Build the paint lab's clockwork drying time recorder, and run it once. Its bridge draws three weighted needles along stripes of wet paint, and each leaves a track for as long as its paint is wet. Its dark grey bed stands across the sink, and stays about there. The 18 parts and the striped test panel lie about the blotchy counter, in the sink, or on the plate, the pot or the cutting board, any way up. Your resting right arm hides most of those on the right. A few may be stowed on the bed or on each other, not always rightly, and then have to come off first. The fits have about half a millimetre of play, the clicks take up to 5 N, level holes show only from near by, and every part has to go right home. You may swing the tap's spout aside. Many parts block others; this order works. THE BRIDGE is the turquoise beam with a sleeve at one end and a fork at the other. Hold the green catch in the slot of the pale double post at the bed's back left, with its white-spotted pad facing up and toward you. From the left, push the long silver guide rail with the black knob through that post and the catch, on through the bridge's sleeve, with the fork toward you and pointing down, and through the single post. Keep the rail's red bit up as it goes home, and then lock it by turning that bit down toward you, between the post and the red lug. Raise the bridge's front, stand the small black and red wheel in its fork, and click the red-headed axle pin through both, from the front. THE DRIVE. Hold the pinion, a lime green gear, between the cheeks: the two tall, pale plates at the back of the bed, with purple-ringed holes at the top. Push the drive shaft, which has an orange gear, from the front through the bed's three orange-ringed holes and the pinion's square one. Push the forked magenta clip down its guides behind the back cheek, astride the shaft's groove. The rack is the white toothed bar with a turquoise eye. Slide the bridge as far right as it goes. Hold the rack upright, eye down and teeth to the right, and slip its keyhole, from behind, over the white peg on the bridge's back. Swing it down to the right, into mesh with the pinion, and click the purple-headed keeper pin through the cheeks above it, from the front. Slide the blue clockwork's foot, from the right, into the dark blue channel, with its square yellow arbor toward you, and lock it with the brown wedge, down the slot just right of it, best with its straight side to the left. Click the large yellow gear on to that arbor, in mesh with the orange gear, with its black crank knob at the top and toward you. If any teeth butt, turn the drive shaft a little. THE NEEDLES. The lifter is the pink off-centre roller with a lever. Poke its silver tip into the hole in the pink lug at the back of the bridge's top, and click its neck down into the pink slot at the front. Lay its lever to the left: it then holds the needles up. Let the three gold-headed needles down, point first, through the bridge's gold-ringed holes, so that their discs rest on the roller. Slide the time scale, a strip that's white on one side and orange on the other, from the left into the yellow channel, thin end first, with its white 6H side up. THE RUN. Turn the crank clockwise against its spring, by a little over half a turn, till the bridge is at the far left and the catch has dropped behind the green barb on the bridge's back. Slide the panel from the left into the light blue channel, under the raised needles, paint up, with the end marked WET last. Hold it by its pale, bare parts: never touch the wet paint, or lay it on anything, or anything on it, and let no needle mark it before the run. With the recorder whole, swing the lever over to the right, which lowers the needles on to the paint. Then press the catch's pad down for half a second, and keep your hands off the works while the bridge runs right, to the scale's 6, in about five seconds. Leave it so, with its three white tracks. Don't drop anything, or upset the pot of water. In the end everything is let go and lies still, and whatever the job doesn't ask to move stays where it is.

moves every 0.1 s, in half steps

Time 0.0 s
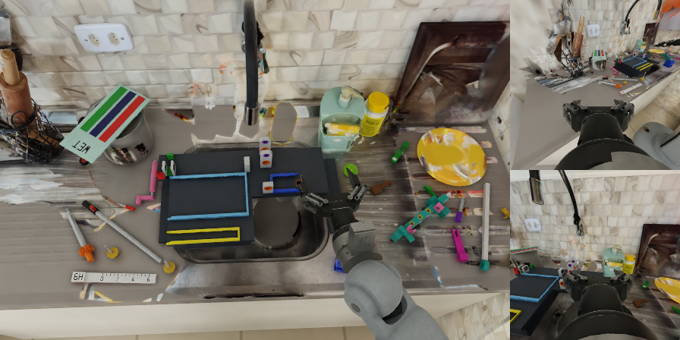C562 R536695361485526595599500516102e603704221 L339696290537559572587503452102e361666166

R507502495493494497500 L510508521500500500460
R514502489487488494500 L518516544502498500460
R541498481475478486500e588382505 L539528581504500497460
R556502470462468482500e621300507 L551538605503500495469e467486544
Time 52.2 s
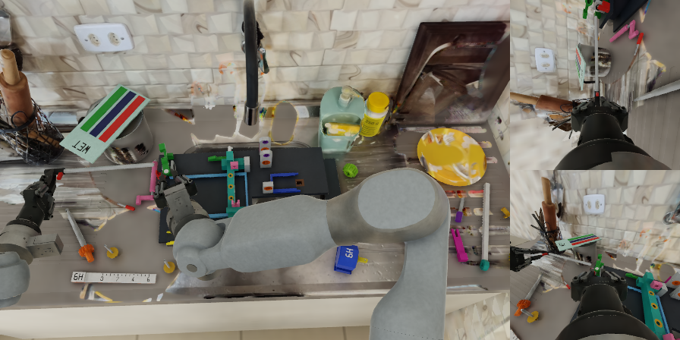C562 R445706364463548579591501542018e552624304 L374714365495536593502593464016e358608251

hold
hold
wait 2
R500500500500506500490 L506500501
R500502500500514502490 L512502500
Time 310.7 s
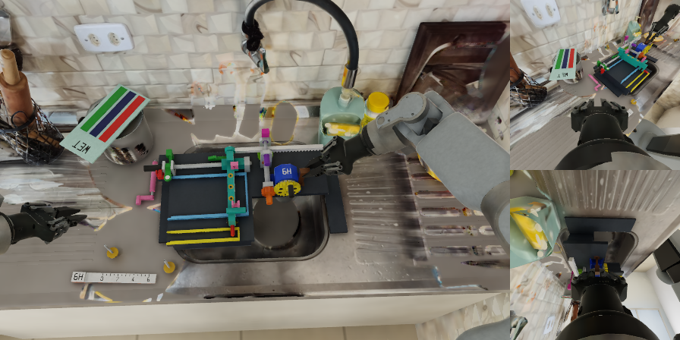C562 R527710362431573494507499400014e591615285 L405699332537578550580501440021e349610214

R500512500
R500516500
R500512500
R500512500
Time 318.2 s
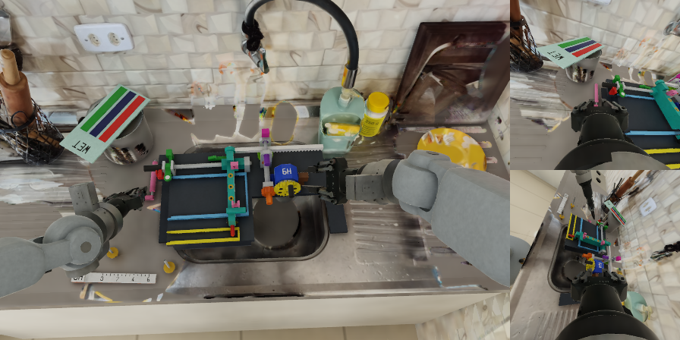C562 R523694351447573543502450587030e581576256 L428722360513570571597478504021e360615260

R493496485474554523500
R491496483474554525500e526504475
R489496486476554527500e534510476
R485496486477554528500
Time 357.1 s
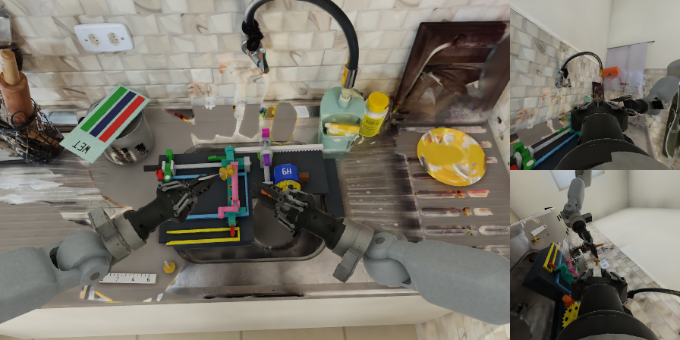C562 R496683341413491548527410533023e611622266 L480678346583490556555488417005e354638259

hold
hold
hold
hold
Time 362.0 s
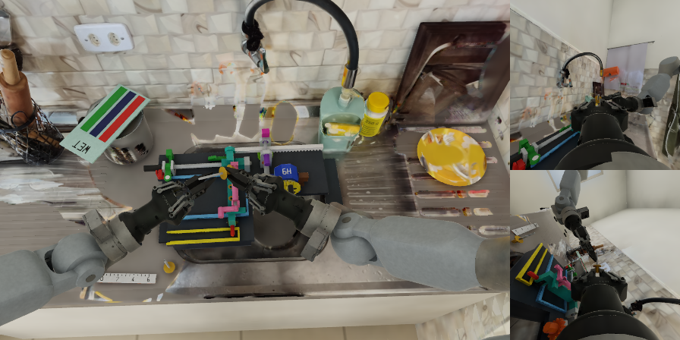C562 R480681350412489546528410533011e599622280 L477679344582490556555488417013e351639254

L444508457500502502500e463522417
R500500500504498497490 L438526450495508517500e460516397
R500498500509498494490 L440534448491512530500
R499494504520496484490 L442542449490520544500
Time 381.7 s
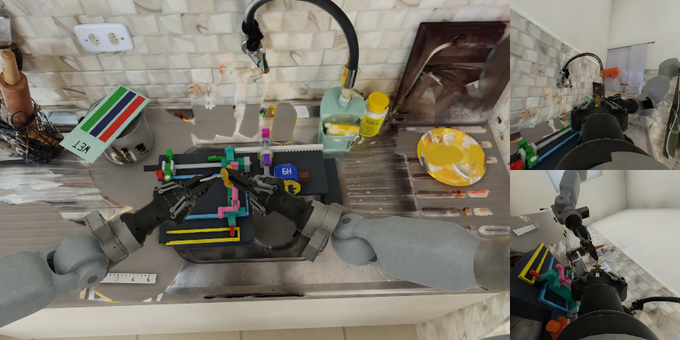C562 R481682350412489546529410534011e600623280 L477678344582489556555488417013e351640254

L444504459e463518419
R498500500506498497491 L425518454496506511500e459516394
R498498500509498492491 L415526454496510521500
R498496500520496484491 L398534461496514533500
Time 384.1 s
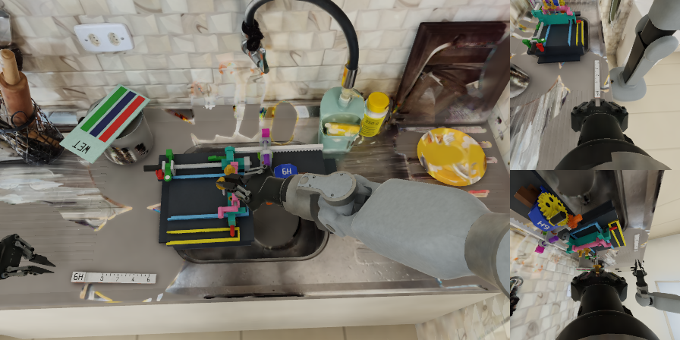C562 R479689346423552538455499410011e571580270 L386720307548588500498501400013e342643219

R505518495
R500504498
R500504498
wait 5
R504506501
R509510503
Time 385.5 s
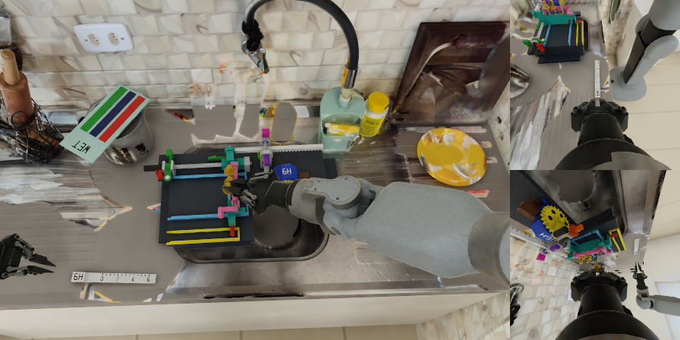C562 R482693347423552538455499411011e575583272 L386720307548588500498501400013e342644219

R507504507
R504504501
Re512508500
Re512506498
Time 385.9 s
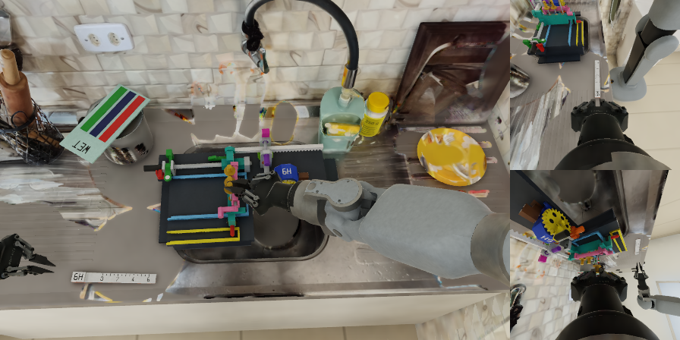C562 R482694347423551538455498411011e576585272 L386720307548588500498501400013e342644219

R498496502
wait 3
R500498502
R501500504
hold
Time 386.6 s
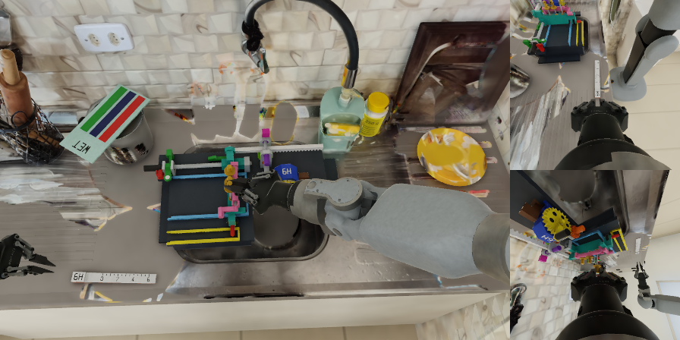C562 R482694347423551538454498411011e577585272 L386720307548588500498501400013e342644219

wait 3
R500502500
R500504500
R500506500
R500506500e515514503
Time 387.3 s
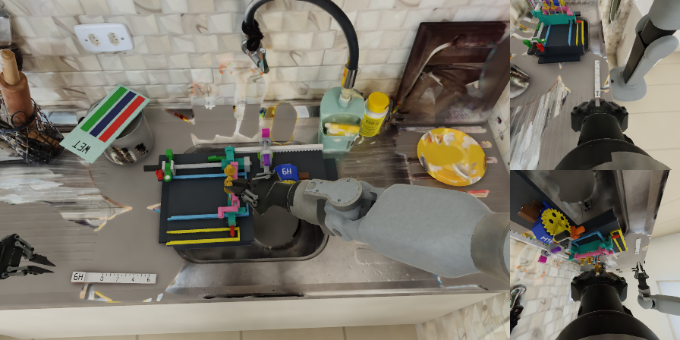C562 R482694347423551538455498411011e577586273 L386720307548588500498501400013e342644219

R500508500e519516503
R500508502
R500512500
R500514500
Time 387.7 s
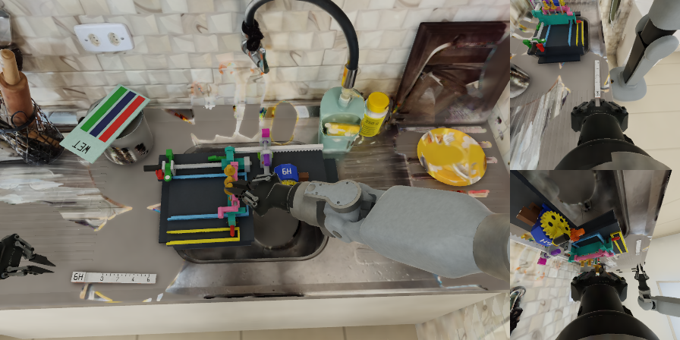C562 R482696347423551538454498411011e580588274 L386720307548588500498501400013e342644219

R500510500
R500512500e513516506
R500514500e516520507
R500512502
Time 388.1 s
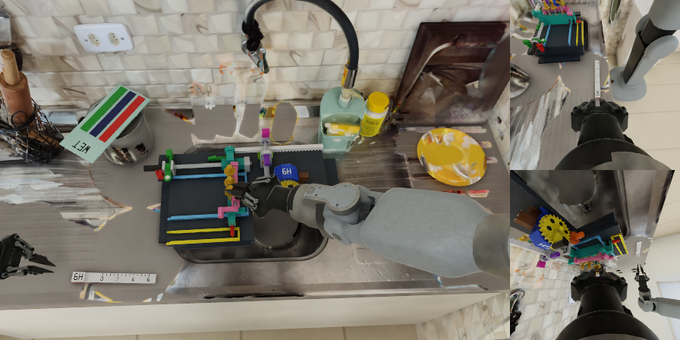C562 R482699347423551538454498411011e581591275 L386720307548588500498501400013e342644219

R500512500
R500512500
R500512500
R500512500e511516506
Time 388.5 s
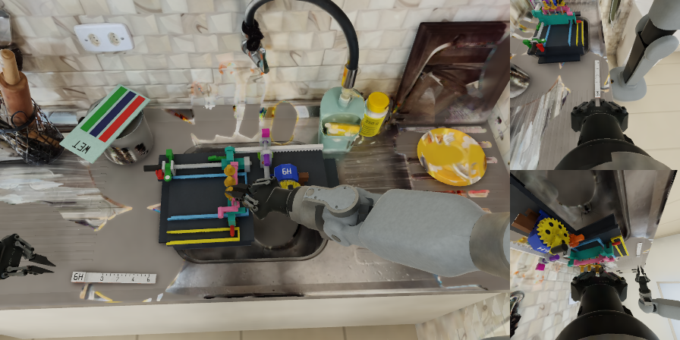C562 R482701347423551538454498411011e581592277 L386720307548588500498501400013e342644219

R500514500e513518506
R500508500
R500504500
hold
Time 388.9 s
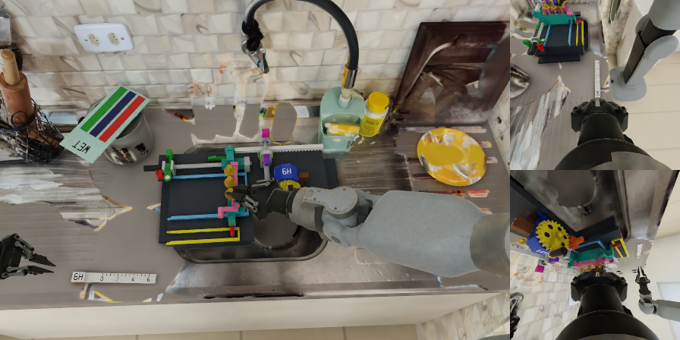C562 R482702347423551538454498411011e583594277 L386720307548588500498501400013e342644219

hold
R500502500500500500518
R500500500500500500518
R500500500500500500515
R500500502500500500505
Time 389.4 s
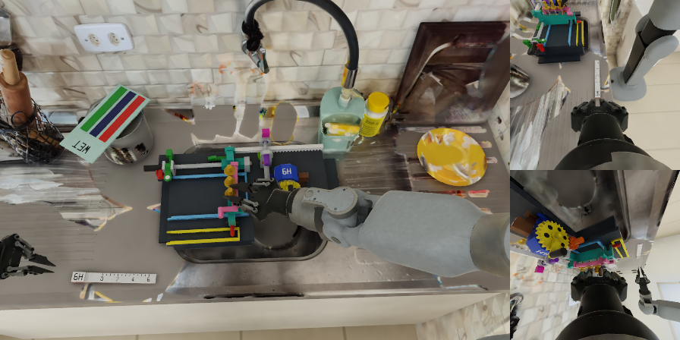C562 R482702347423551538454498411027e583594277 L386720307548588500498501400013e342644219

hold
hold
hold
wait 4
R507496495 L506514499500500500526
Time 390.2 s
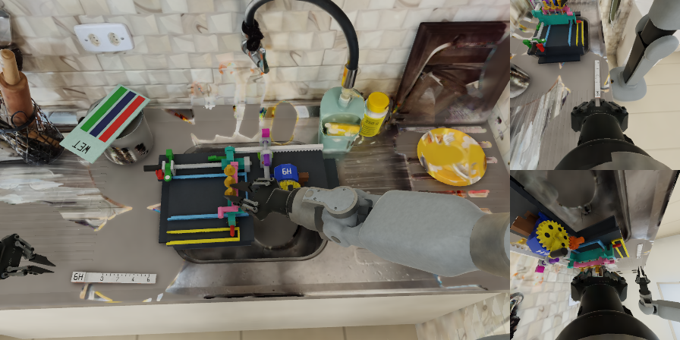C562 R482702347423551538455498411028e583594277 L386721307548588501498502400016e342643219

R513490492 L512526498500500500526
R524484488 L521542492498500498518
R530484487 L523544494498500498505
R530484487 L523540492
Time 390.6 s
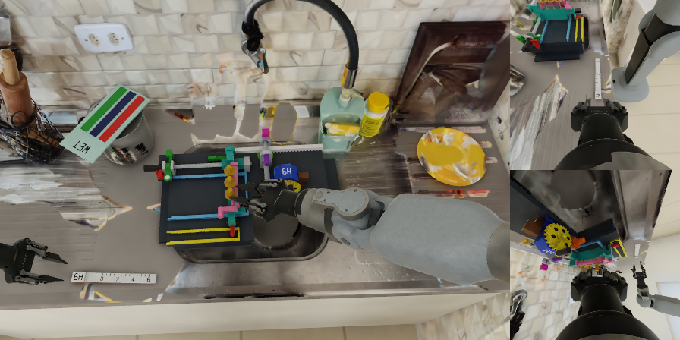C562 R487699345423551538455498411028e586593273 L389728307548588501499502400038e342643220

R519490491 L515524495
R511494494e520504484 L513520496
R511496494e518504487 L512520498
R508492497 L513522494
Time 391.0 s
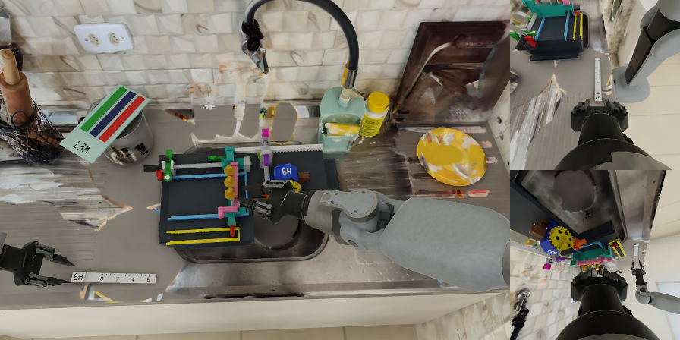C562 R489698344423551538454498411028e590593270 L392732307548588501499502400038e342643221

R507494495 L511518496
R507498495 L510514496
R506498497 L508512497
L508512497
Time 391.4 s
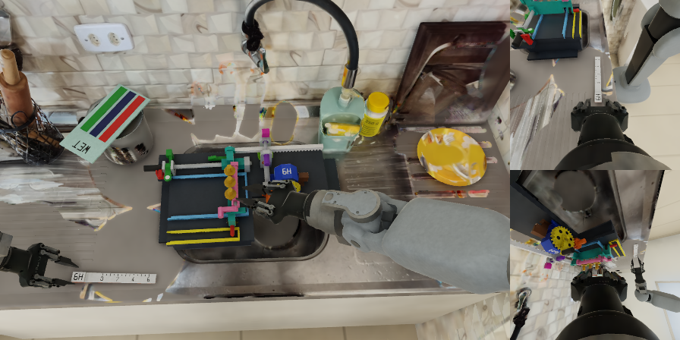C562 R490697344423551538455498411028e590592269 L393734307548588501499502400038e342643222

L510512496
L508512497
L506508497
L504504497
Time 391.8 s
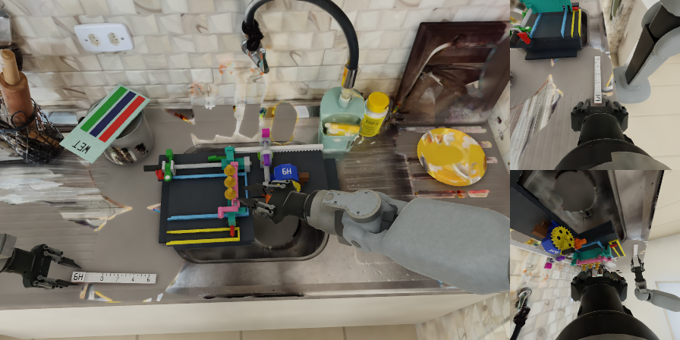C562 R490697344423551538454498411028e590592269 L394736306548588501499501400038e342643223

hold
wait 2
L500500500500500500462
L500500500500500500462
L500500500500500500473
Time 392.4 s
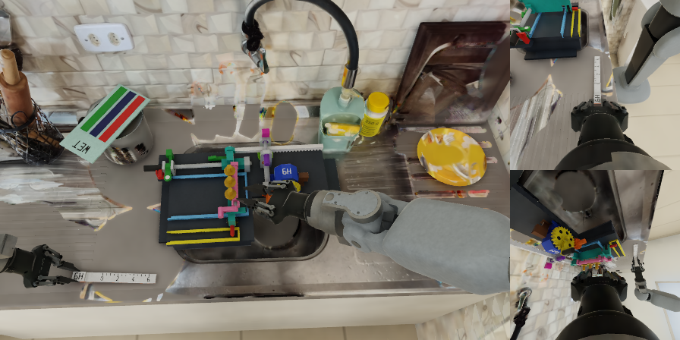C562 R490697344423551538454498411028e591592268 L394736306548588500499501400022e342643223

L500500500500500500479
L500500500500500500479
L500500500500500500479
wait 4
R505500491499504504500 L500490500
R509500484495508509500 L500480500
R520498466489516520500 L501456504
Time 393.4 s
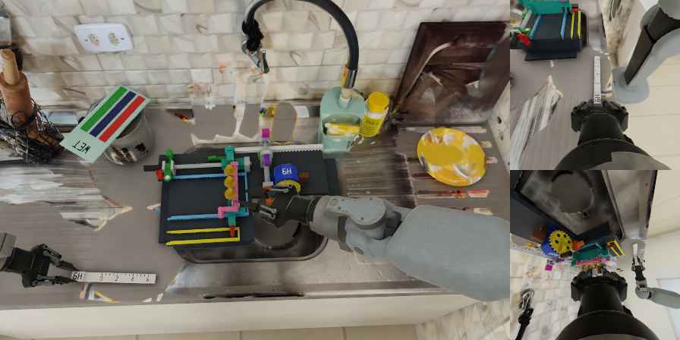C562 R492697341422548540451494413028e594595266 L394734306548588500498500400022e342642223

R528494452485524529500 L501438504
R539496434479534540500 L513438540502496498490
R546494425476538547500e612594407 L523446573501492496490
R547498433472540550500e611614391 L520458582502490498490
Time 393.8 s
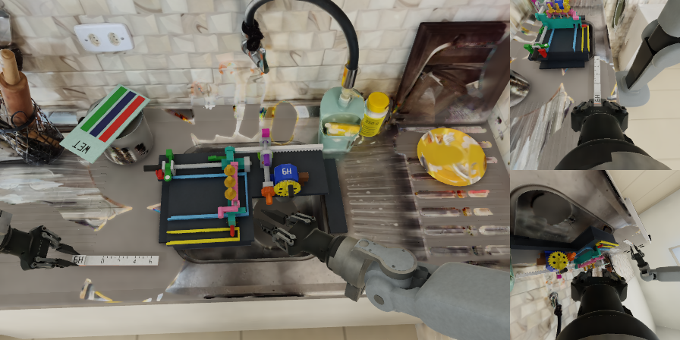C562 R500696329422533554437466430028e611608252 L398722315550586501502500400022e343640228

R546492449473542552500 L515464576502490498490
R547492467474542551500 L506480544500494500490
R548494481476540551500e549612398 L497494517
R545502500476540551500e538626404 L494500503
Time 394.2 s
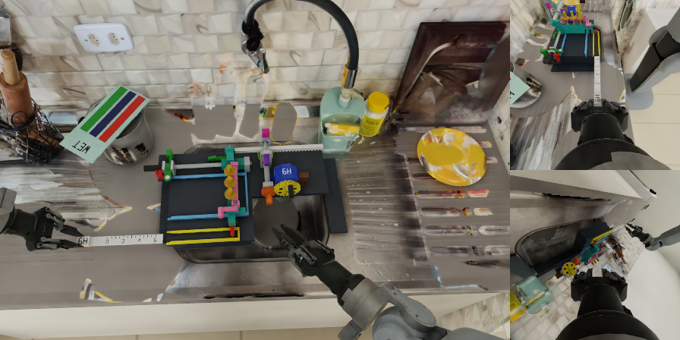C562 R510695324432517571439432458028e624631230 L400719322551586503505501400022e344637235

R544506517474542551500
R543516535474542549500
R541520548476540549500
R542512556482540546500e456680420
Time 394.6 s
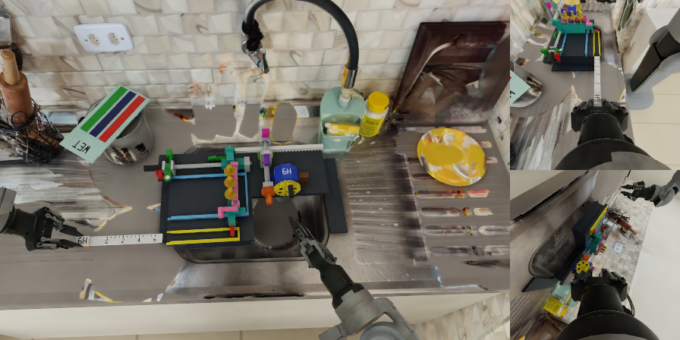C562 R518698331450511586459409488028e623665210 L400719322550586503505501400022e344637235

R531516549484532537500
R520512533488520526500 Le502488500
R514510522493512516500 Le502486500
R508506511497506505500e484530491
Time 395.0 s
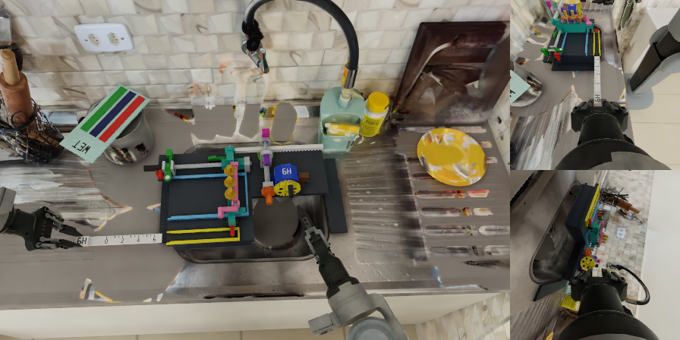C562 R521700337460510591474404499028e617681206 L399719322550586503505500400022e345636235

R505504505e490518492
R505502503
R504504501
R504504501
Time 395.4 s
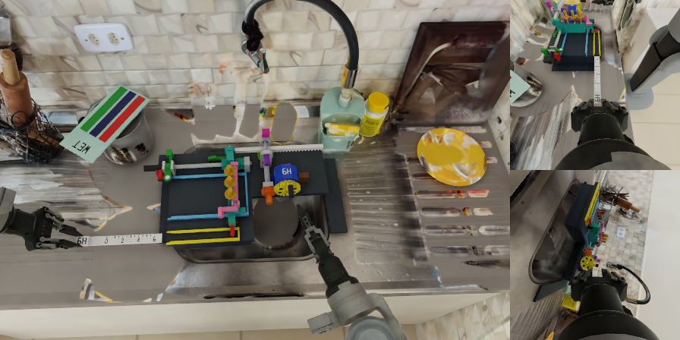C562 R521700337460510591474403499028e616683205 L399719322550586503505500400022e345636235

R504504501
R504502501
hold
hold
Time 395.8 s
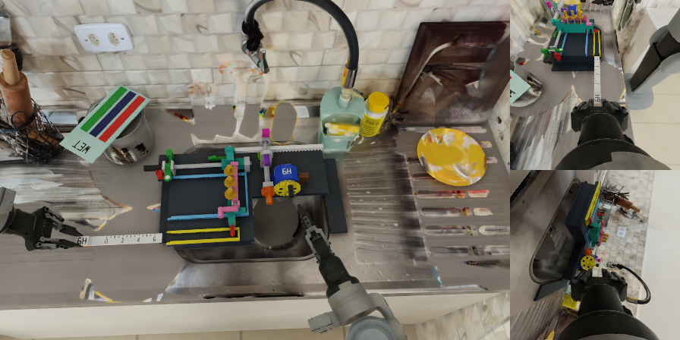C562 R522700337460510591474403499028e616683205 L399719322550586503505501400022e345636235

hold
L508496499
L514492500500498502490
L518490499501498504490
L518488499501500506490
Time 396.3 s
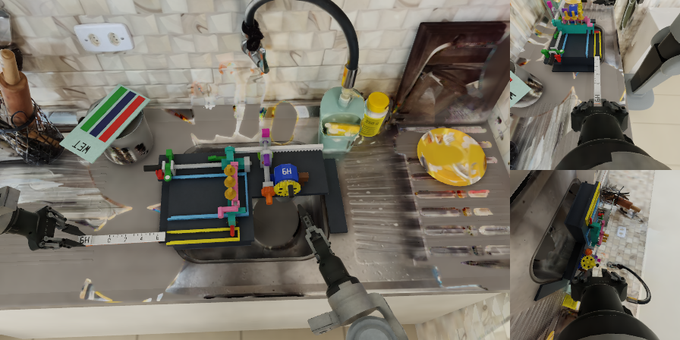C562 R522700337460510591474403499028e616683205 L402718322549587504507501400022e345635235

L512492498
L506496499
hold
hold
L500504500
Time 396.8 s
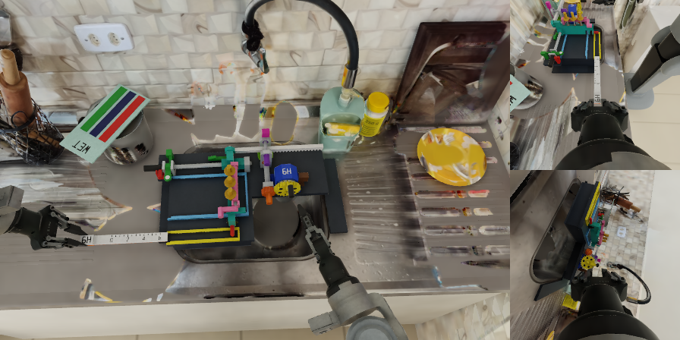C562 R522700337460510591474403499028e616683205 L403717322548588504506501400022e345635235

L500508500
L502510498
L502510498
L506508497
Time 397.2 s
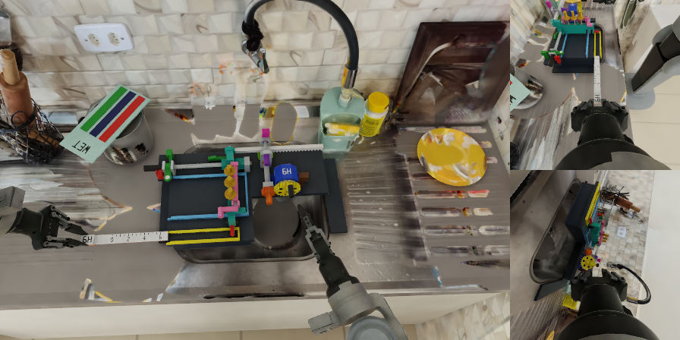C562 R522700337460510591474403499028e616683205 L403718323548588505507502400022e345635235

L508508497
L510506496
L511506496498500498490
L511506496
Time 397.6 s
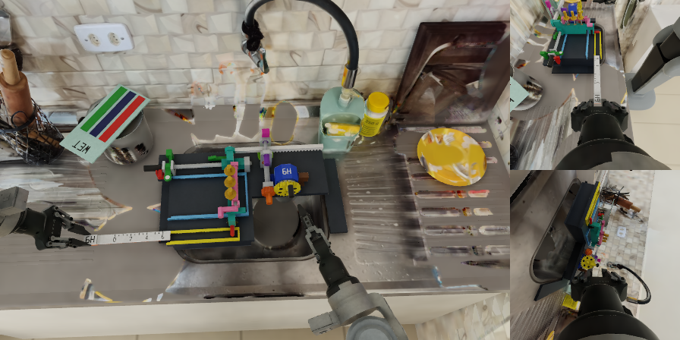C562 R522700337460510591474403499028e616683205 L404719323548588504507501400022e345635236

L512504498
L500500500
L500500500500500500490
hold
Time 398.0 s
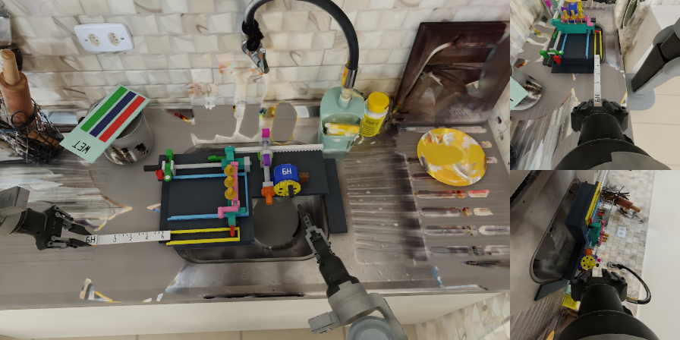C562 R522700337460510591474403499028e616683205 L404719323548588504507501400022e345635236

hold
hold
L497498496
L493498495
L489496496
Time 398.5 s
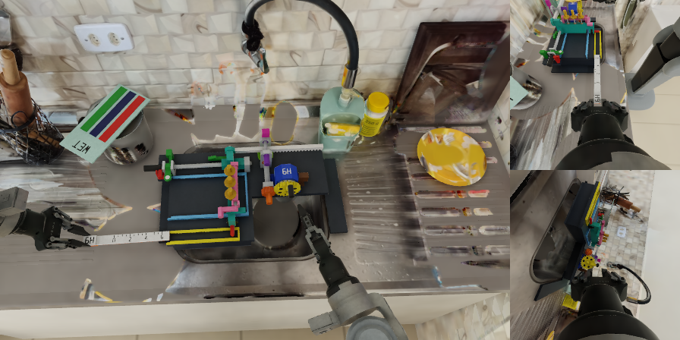C562 R522700337460510591474403499028e616683205 L404719322548588504507501400022e345635235

L489496496500502500490
L489496498
L494494499
L496490501
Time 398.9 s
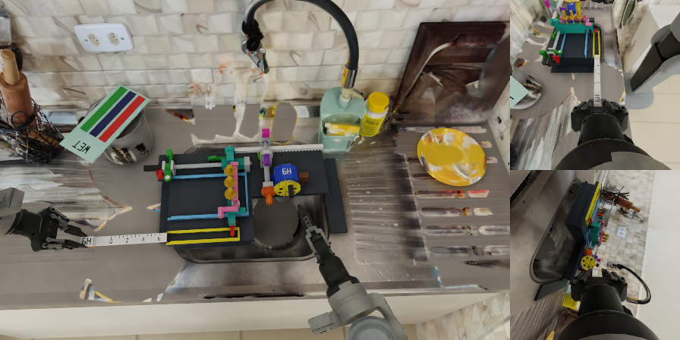C562 R522700337460510591474403499028e616683205 L402718322548588504506501400022e345635235

L496492501
L496496501
hold
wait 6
L502500502499500506490
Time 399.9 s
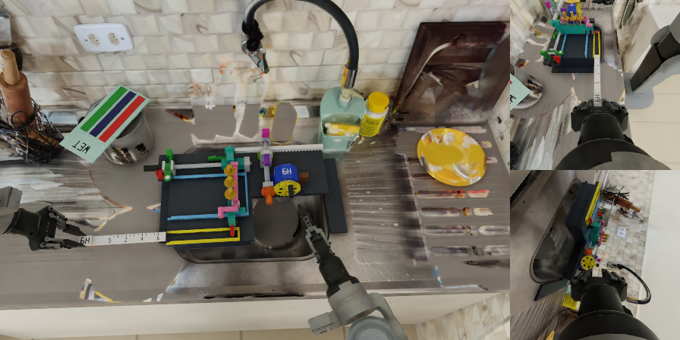C562 R522700337460510591474403499028e616683205 L402717322547588504507501400022e345635235

L506502501496500511490
L512500500497502507490
L506500499
hold
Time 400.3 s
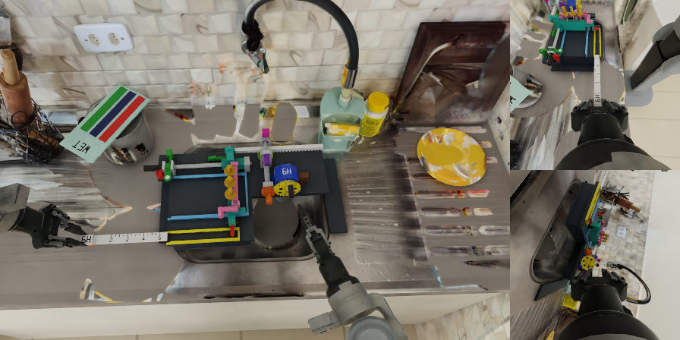C562 R522700337460510591474403499028e616683205 L402717322544590503506500400022e345634237

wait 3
L502502498
L503502495
L503500495
hold
hold
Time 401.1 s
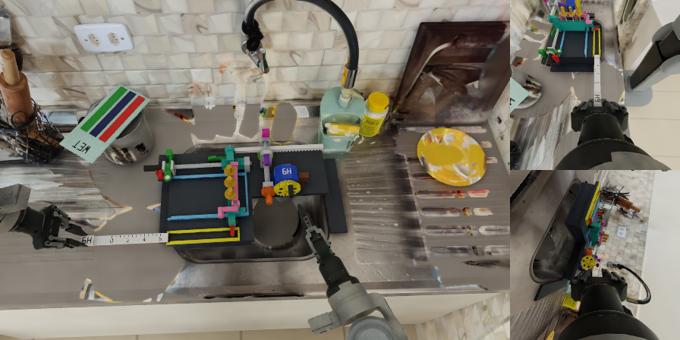C562 R522700337460510591474403499028e616683205 L403717322543590503506500400022e345634236

hold
L500504500
L500508500
L500510500
L502510500
L506508499
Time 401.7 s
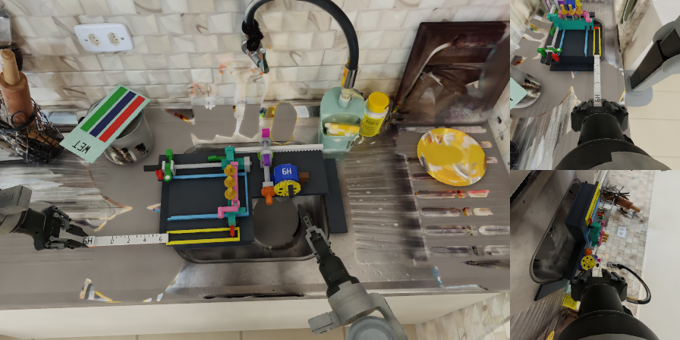C562 R522700337460510591474403499028e616683205 L403718322543590503506500400022e345634236

L508506501
L510504500
L512504500
L512504500
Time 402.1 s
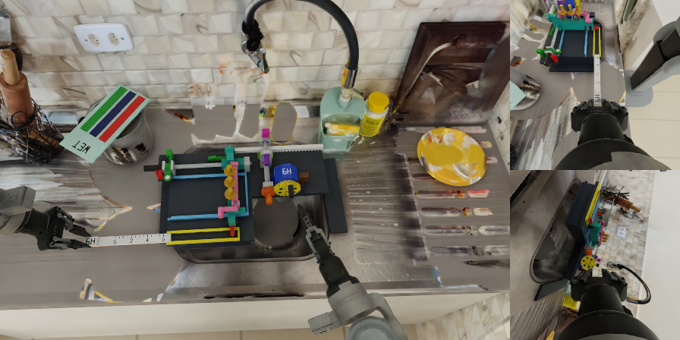C562 R522700337460510591474403499028e616683205 L405719322543590503506500400022e345634237

L512504500e503486508
L512502500e503486508
L513500502500502498490
L513502502
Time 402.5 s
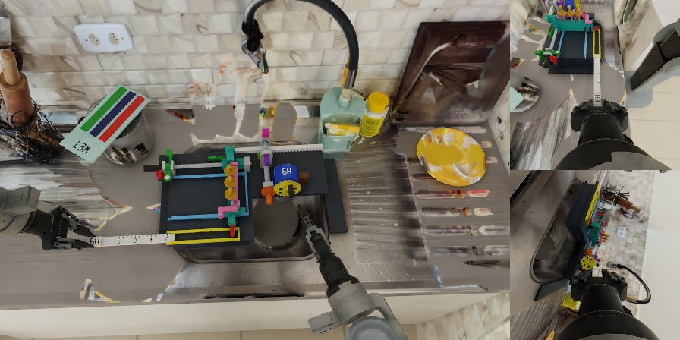C562 R522700337460510591474403499028e616683205 L407719322544590502506500400022e346632238

L513502502
L514502500
L514502500
L510500500
